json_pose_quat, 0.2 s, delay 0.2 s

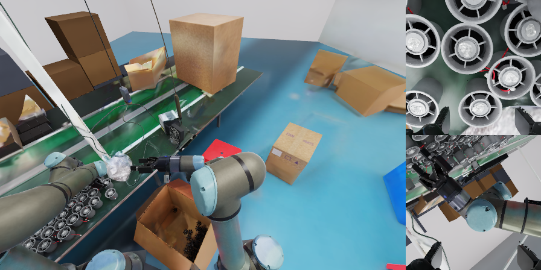R 364 231 336, 8 100 0, -82 7 57, 87. L 440 521 79, 15 -21 -97, 81 58 0, 77. Camera -89 -65 970, 69 -4 -72, -8 -100 -2
{"right": {"position": [0.364, 0.231, 0.336], "rotation": [0.352, -0.300, 0.642, 0.612], "gripper": 0.087}, "left": {"position": [0.440, 0.521, 0.079], "rotation": [0.117, 0.453, 0.882, -0.059], "gripper": 0.077}}

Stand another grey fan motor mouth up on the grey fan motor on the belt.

{"right": {"gripper": 0.088}, "left": {"position": [0.439, 0.519, 0.074], "rotation": [0.115, 0.453, 0.882, -0.060], "gripper": 0.076}}
